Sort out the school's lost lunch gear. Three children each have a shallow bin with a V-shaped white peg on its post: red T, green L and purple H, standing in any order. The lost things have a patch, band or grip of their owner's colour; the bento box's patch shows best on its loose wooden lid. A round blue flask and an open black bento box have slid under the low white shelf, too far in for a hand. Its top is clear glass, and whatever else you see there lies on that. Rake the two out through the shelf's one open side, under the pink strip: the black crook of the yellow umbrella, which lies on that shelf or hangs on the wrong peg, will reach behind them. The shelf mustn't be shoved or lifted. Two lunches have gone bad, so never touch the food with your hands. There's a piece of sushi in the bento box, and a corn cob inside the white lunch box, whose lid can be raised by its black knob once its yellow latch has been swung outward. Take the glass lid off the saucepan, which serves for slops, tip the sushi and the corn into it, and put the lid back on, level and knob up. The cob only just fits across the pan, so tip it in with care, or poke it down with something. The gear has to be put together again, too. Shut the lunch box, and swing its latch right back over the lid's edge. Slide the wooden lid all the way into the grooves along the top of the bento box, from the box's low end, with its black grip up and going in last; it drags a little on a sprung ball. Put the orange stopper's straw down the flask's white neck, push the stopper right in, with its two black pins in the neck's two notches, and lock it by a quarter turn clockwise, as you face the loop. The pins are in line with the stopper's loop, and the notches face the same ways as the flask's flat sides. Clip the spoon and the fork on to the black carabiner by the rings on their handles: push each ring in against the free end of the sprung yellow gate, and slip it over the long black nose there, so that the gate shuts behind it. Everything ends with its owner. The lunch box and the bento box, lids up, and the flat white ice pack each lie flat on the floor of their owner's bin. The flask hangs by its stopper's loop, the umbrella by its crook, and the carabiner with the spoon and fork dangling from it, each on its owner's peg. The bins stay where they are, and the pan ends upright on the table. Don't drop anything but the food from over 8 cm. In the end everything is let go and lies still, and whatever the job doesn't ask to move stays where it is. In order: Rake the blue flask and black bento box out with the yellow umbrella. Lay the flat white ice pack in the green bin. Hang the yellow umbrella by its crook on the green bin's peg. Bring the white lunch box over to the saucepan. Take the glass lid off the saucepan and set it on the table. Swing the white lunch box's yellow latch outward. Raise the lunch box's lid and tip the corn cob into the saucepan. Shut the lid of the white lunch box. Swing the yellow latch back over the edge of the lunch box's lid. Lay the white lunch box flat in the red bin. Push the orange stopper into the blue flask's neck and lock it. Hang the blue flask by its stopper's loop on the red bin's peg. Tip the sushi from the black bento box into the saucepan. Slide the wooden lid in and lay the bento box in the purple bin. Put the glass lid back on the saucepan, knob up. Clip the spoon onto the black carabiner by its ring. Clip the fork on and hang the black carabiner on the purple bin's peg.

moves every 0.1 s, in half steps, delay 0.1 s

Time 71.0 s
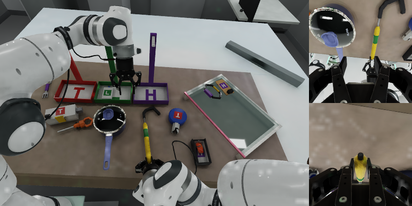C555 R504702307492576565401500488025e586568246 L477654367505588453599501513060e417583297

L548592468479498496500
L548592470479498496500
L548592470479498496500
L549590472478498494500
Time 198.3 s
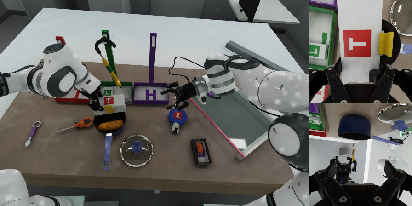C555 R518665367410534473531508405088e597578286 L442673366524597502516498401073e382570261

R519516493519480482500 L422506538504510505490
R520518492522478478500 L412508544502510506490
R514516497519484482500 L428506540502508506490
R514514497519482484500 L424506546503508507490
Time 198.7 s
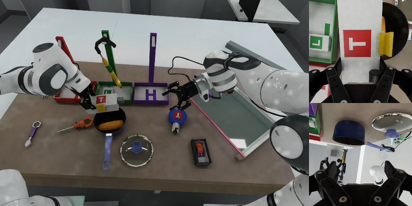C555 R521666365415542469539512409088e597577284 L432675369525597502513499401073e380570261

R517516495520480481500 L421506551503508507490
R523518493522478478500 L409510558501510508490
R518514497519482484500 L424508552502508510490e541496533
R518514497519482484500 L421510555501508508490
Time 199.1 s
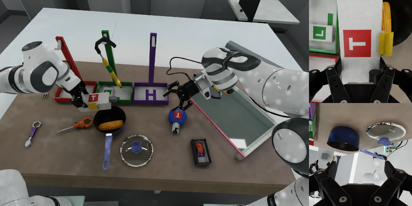C555 R523667363421552466547515413088e596576282 L421676373525597502510499400073e380570262

R520514496520482481500 L422512557501508508490
R524516495523478478500 L413516563499508509490
R518512497519482484500 L427512555499506509490
R517512495519482484500 L424512556499506509490
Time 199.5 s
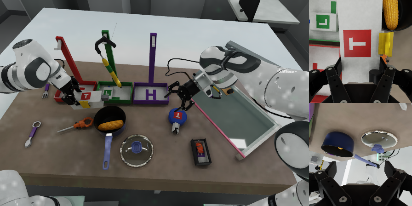C555 R526668362428561465555518418088e596575280 L410678377525597502507500400073e383570265

R520514496520480481500 L421510560501506508490
R526516494522478478500 L411512562501508508490
R519514494517482484500 L423510555500506511490
R520512492519480484500 L419510556500508511490
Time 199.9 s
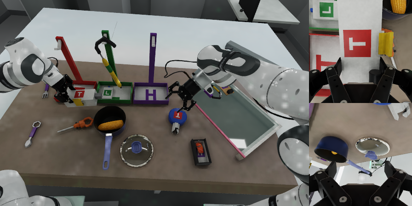C555 R529668361436569466562520424088e595574277 L400680381526597501505500400073e387570270

R524514490522478480500 L418510559500508511490
R526516490522478478500 L416510559500508511490
R528516484526474474500 L408512561501508513490
R533518480529472471500 L409512562499508513490
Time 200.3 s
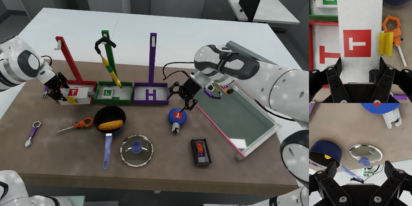C555 R532669361446577467570520432088e595572275 L390682386526597501502500400073e394571276

R539518478533468470500 L415514577499508513490
R540516475533466470500 L420514590498508512490
R539516474533466470500 L440516604498508512490
R538514476531468470500 L461520606497508514490
